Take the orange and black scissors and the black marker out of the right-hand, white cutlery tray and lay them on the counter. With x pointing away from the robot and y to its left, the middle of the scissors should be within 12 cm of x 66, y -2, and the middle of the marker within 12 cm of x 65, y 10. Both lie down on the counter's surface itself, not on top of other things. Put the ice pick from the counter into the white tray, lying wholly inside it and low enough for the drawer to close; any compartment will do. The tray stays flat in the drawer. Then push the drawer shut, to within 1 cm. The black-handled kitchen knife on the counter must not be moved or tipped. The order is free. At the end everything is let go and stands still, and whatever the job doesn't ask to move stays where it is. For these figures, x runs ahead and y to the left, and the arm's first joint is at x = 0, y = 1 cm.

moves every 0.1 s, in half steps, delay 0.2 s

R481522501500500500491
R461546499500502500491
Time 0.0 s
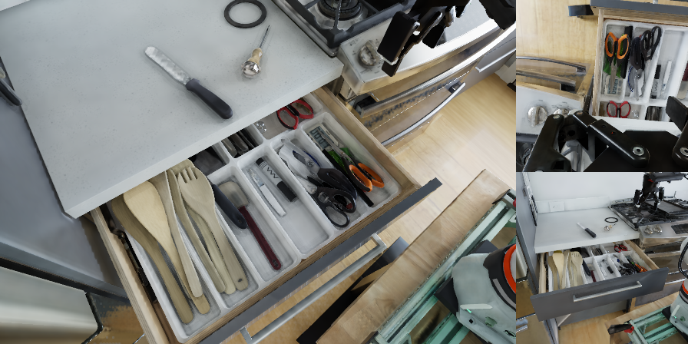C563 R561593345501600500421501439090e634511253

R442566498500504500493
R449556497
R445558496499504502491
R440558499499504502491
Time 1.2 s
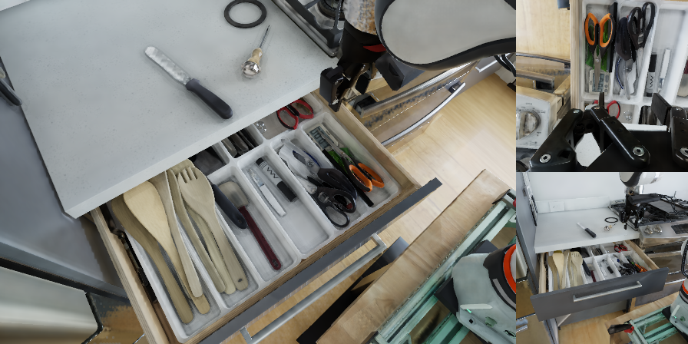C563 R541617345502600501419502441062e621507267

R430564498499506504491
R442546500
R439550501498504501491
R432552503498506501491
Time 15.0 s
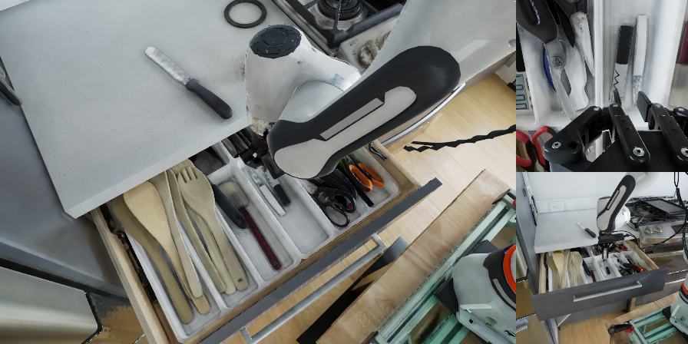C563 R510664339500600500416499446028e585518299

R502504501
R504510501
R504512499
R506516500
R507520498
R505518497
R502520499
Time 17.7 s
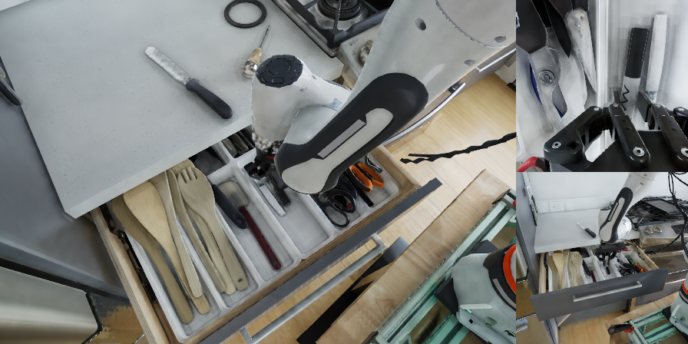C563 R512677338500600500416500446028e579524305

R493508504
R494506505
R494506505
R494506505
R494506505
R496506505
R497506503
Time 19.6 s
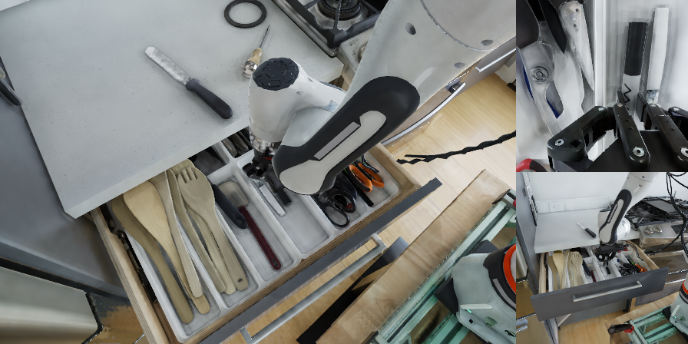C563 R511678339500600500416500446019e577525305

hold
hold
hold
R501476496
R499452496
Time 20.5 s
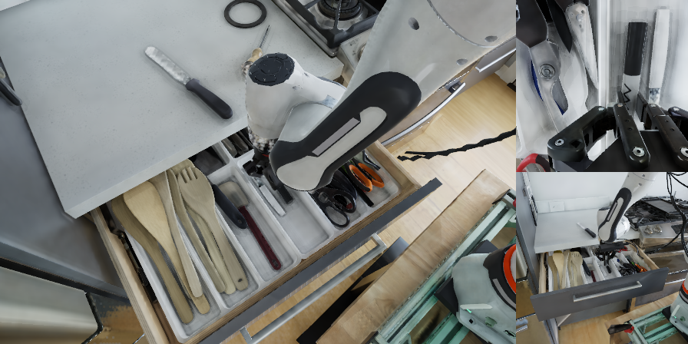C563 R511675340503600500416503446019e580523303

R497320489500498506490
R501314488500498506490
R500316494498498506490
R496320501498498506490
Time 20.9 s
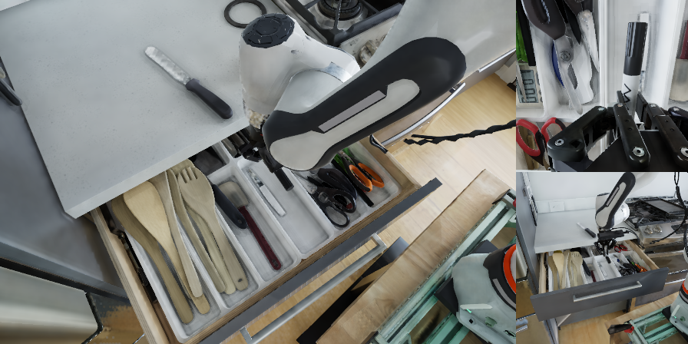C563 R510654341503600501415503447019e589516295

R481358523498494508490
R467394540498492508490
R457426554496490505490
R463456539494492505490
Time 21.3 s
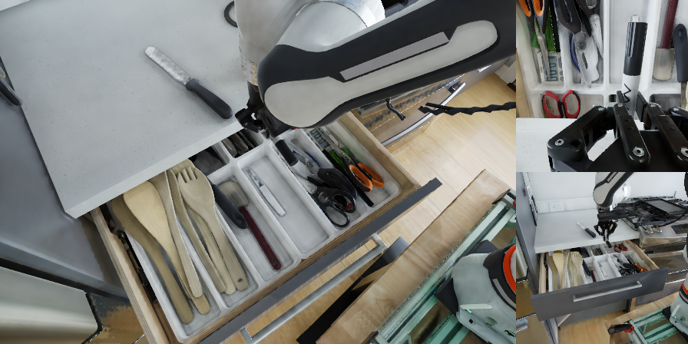C563 R509631345502600502416503446019e597511289

R455476547494492505490
R446488557494492505490
R438492569494490505490
R448492558497492503490
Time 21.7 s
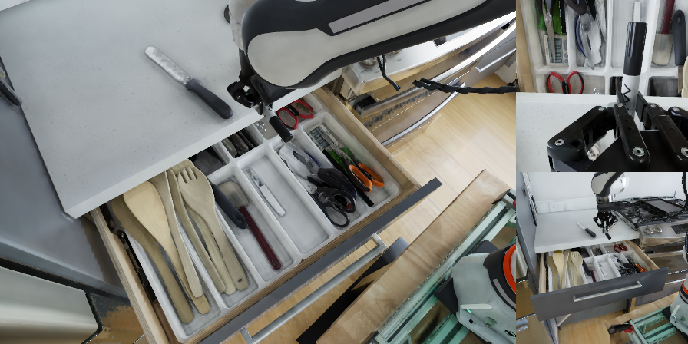C563 R505627353502600502417503444019e595512291

R446492563497490503490
R442490569497490503490
R437486580499488504490
R447486566499490504490
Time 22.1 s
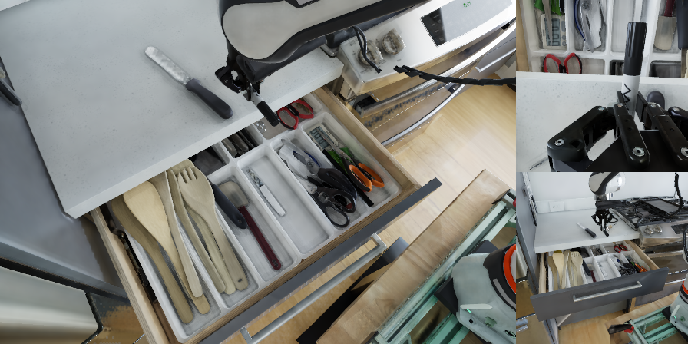C563 R499628362502600500418501442019e589516298

R445492567499490502490
R442498570499488502490
R439498574501488502490
R446496563501488504490
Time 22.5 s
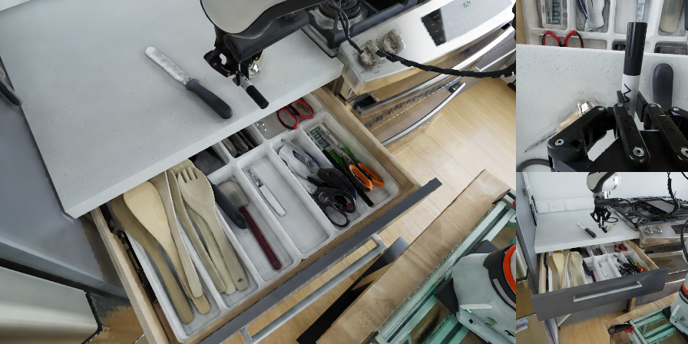C563 R493628372502600500420502440019e583522305

R457510548499490504490
R466518532499492504490
R471520521499494504490
R475518515501494504490
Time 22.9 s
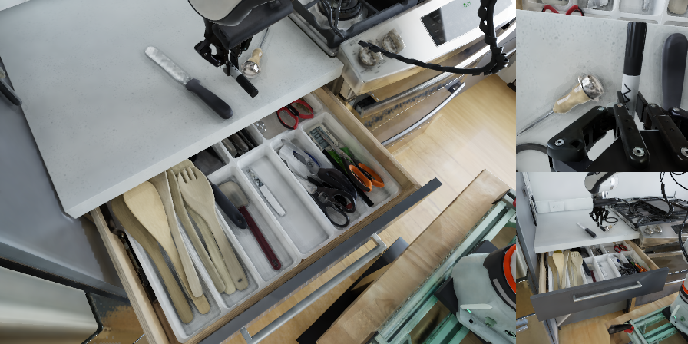C563 R489632380502600500422501438019e578528311

R475510514501494504490
R477504514502494507490
R477500514502494507490
R478500512502494507490
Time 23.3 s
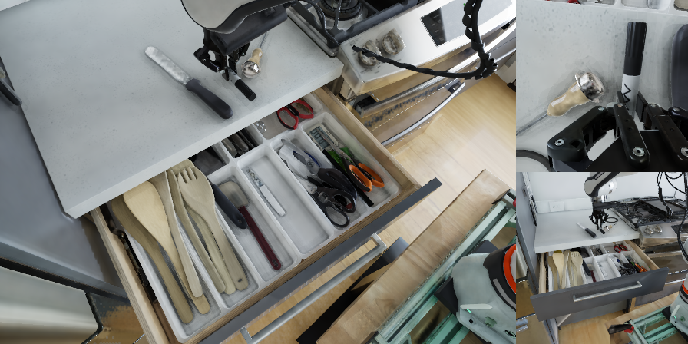C563 R488637381503600499422502438019e576531313

R476500512504494507490
R476500512504494507490
R476494512504494507490
R477492508502494507490
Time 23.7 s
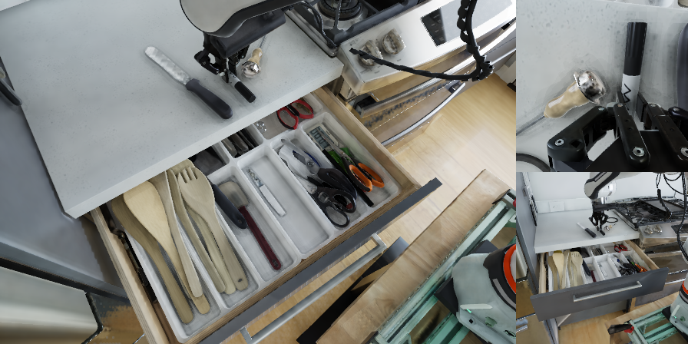C563 R487639382504600499422502438019e575532314

R479492506502494507490
R480492505502496507490
R482492505502496507490
R482492505502496507490
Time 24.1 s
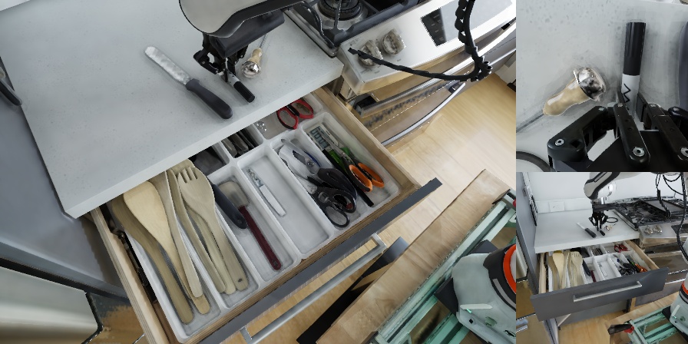C563 R487640383503600499422502437019e574533315

R482492503502496507490
R485492500500496506490
R490494497
R495494496
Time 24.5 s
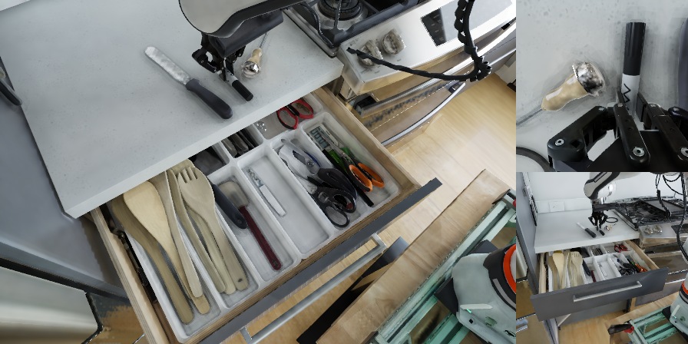C563 R485639384501600500423501436019e574533315

R497496495
R499496496
R501496496
hold
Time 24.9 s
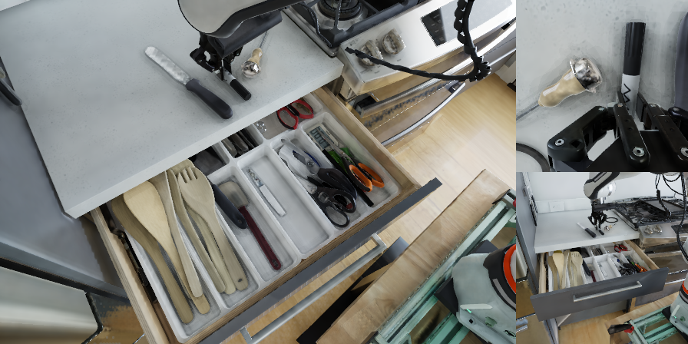C563 R485639383500600500424501435019e574533315

hold
R501498496
hold
hold
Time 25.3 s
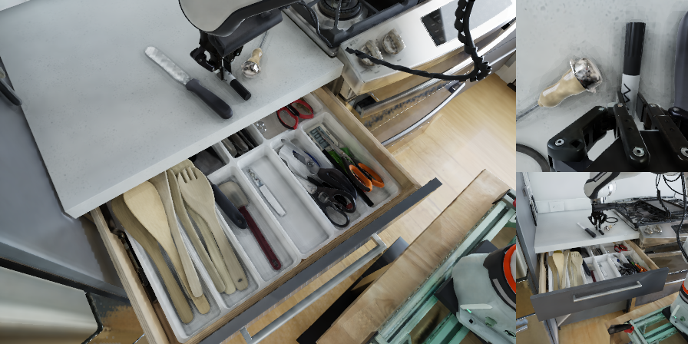C563 R485639383500600500424500436019e575533315

hold
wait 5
R502498499501500498514
R502500499501500498514
R502500499501500498514
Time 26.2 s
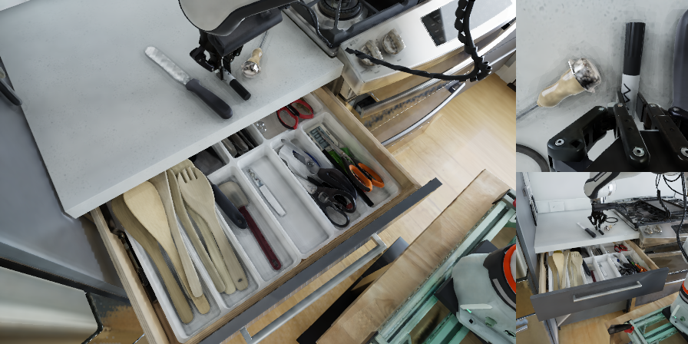C563 R484639383500600500423499436019e575533315

R502500499501500498506
hold
hold
hold
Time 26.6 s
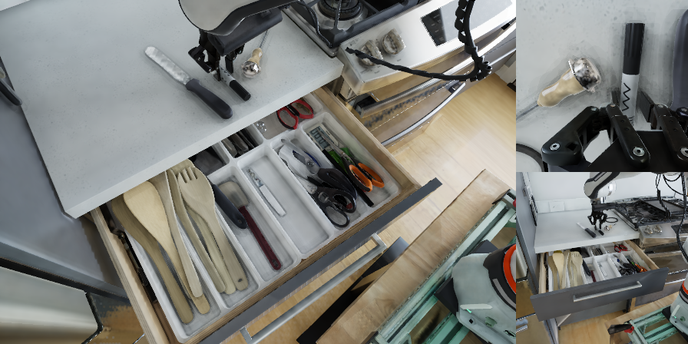C563 R484639383500600499424500436033e575533315

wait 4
R503462503
R503424503
R512406510502508501500
R518404516502516501500
R522434517500530500505
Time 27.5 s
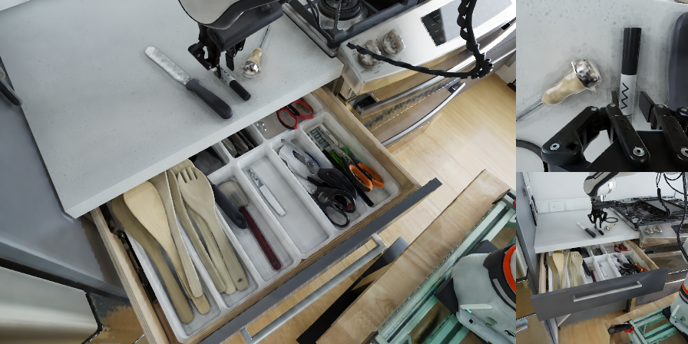C563 R485631383501600500423500436033e576531313

R522464517499542502505
R520488518498550501507
R520500518497554503500
R524504517497556503506
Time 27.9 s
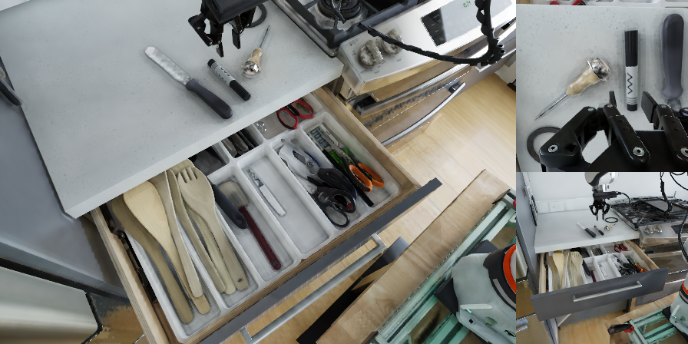C563 R489622386501600501414502449038e579527311

R525502516497556503500
R529502515498556501506
R530502513499556502500
R530504511499556502506
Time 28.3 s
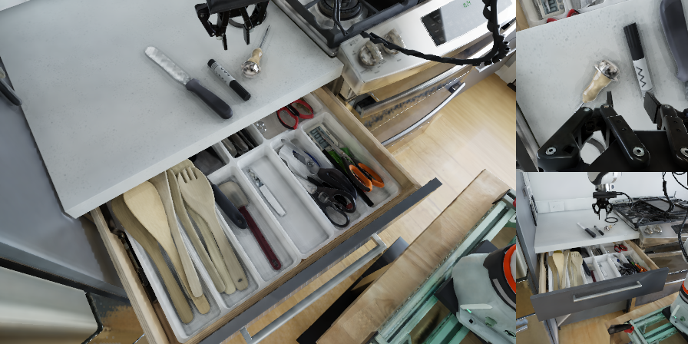C563 R493622389501600501403501474045e580527311

R528506510499556502500
R524508509499556504507
R522512509499554504500
R521520508499552504505
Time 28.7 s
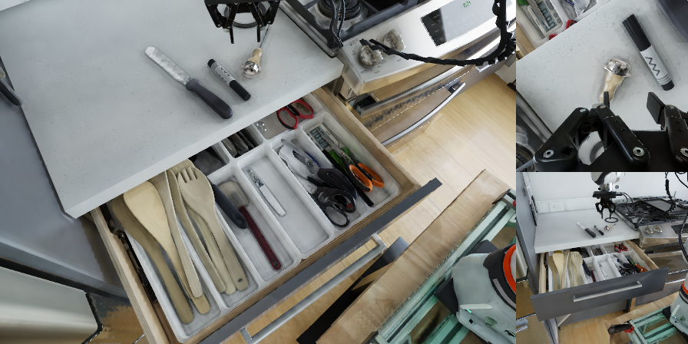C563 R498622392502600501400502501051e581526311

R518526509501548504500
R512544508501534504500
R508554507501522504500
R503558505501512504500
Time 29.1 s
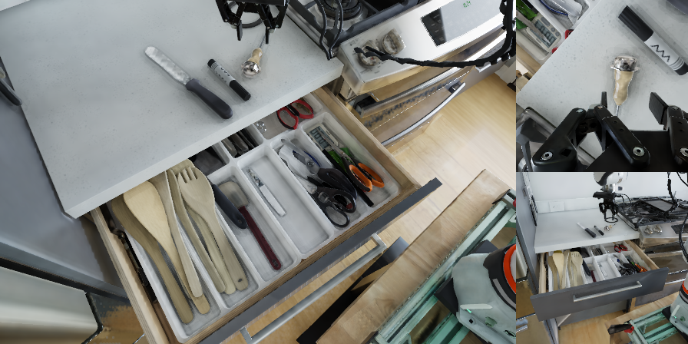C563 R502624394503600500403502523056e581526311

R496546505501508504500
R492544506500506506500
R488540507500504506500
R488540507501504504500
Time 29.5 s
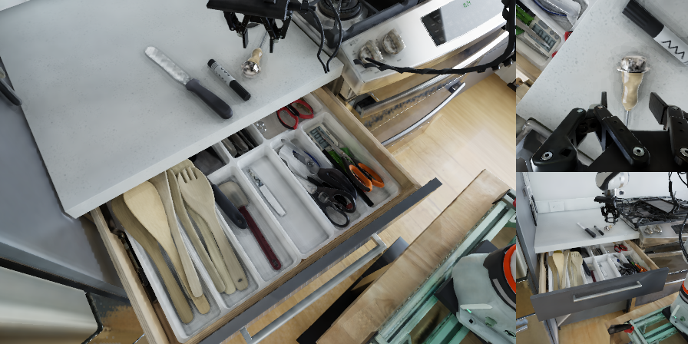C563 R504630393503600500404503527056e581526312

R488538507501504504500
R488538507501504504500
R488536507501504504500
R488534507501504504500
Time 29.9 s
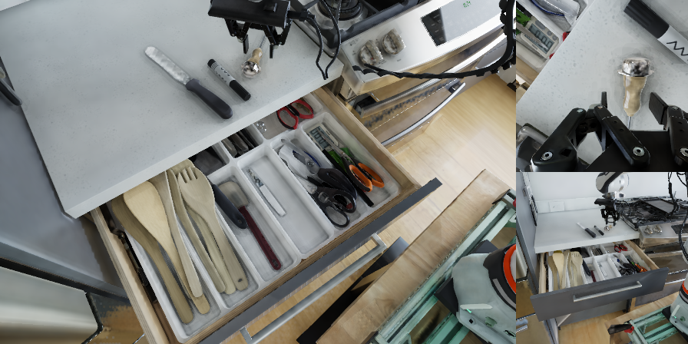C563 R504634393503600499404503527056e581527312

R488532507503504505500
R487526509503504505500
R488522507501504504500
R490516507501504504500
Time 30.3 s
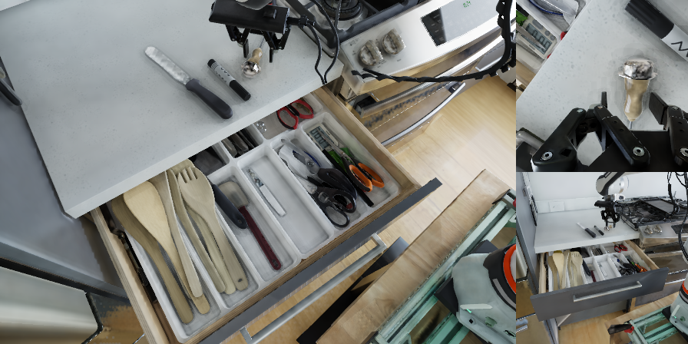C563 R504637393502600500404502527056e580528313

R488514507501504504500
R488514507501504504500
R488514507501504504500
R490514507
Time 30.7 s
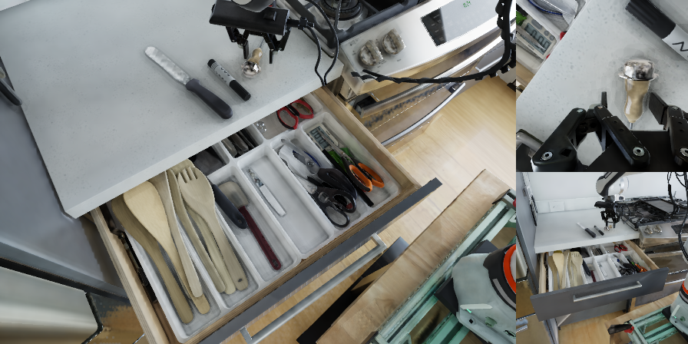C563 R504637393502600500404502527056e580528313

R493510504
R495506503
hold
hold
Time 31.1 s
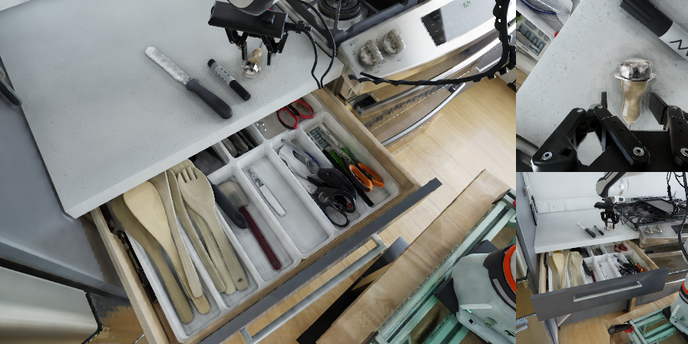C563 R503639394501600500404501528056e579529313

R499496502
R499496502
R499496502
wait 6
R502500499500500500460
R502500499500500500460
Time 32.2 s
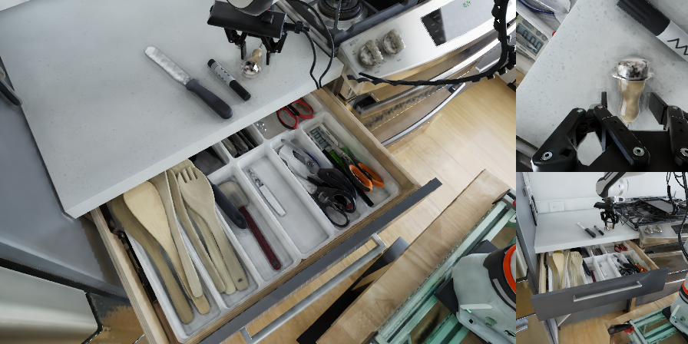C563 R503639394500600500404500529056e579529314

R502500499500500500460
R502500499500500500460
R502500499500500500469
R501500498500500500476
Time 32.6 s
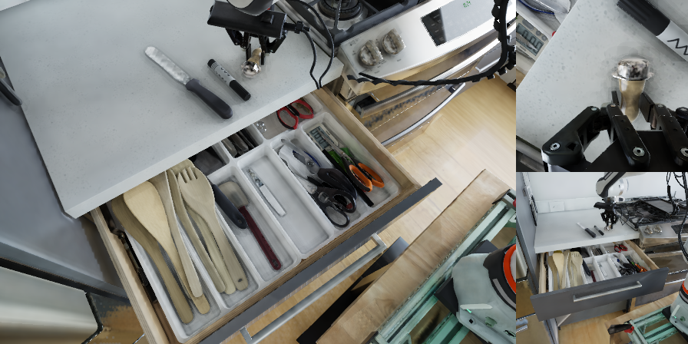C563 R503639394500600500404500529024e579529314

R501500498500500500477
R501500498500500500477
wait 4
R502462499
R502422499
R505390483500496500490
R509372469500494500490
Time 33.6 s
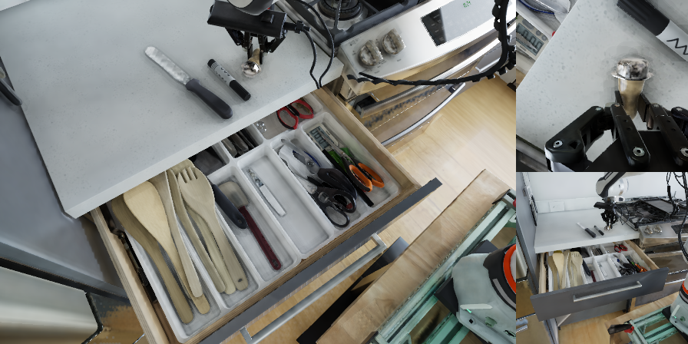C563 R503637394500600500404500529024e580528312

R517404442500486500490
R526444420500480500490
R533482403499474498490
R532502420499478498490
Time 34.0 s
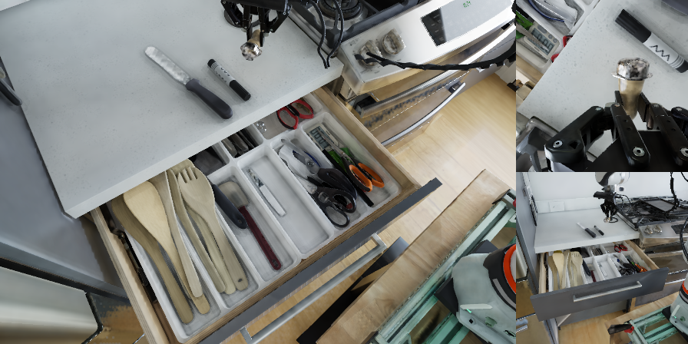C563 R503621389499600501403499525024e584522307

R532508420501478498490
R534506420504476501490
R534506412504472501490
R531500430504478501490
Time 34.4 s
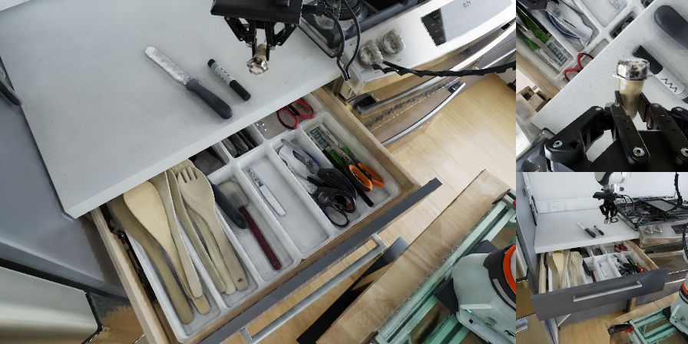C563 R506622377501600498401501516024e589517301

R532498426506476502490
R533498424506474502490
R534502414506472502490
R528500431506478502490
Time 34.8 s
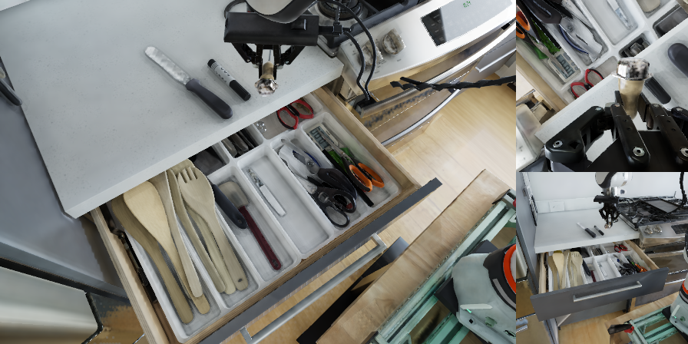C563 R509623365501600497400501506024e594514295

R529500429506478502490
R530500425506476502490
R532502418506472502490
R525500435505476504490
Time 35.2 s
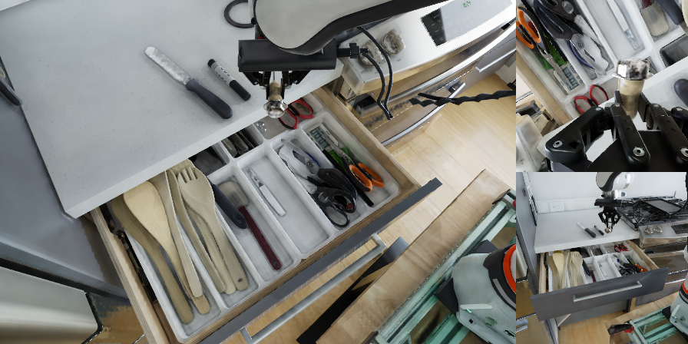C563 R512624355501600497400501497024e598511289

R527498431505476504490
R528498427505476504490
R529500415505474504490
R522498431505478504490
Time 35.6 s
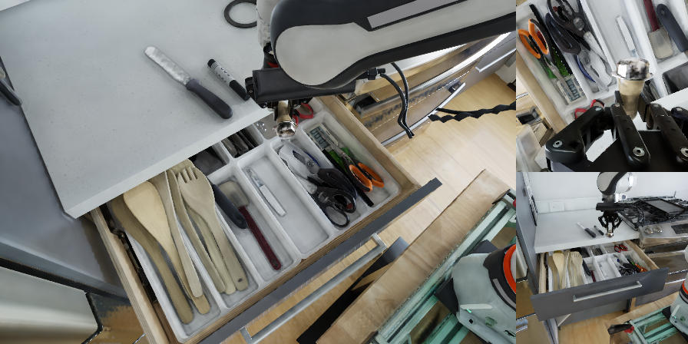C563 R516626343502600498401502486024e604509283

R523498428505478506490
R524498426505476506490
R527502416503474505490
R520500433503478505490
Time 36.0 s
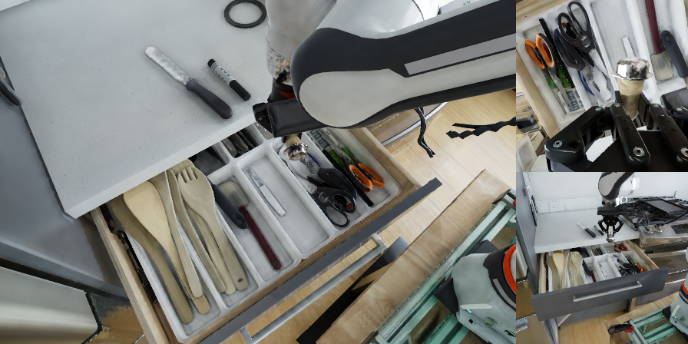C563 R520627331502600499403502476024e610507277

R520508431503476505490
R520516431503474505490
R523524421503470505490
R517518441505476506490
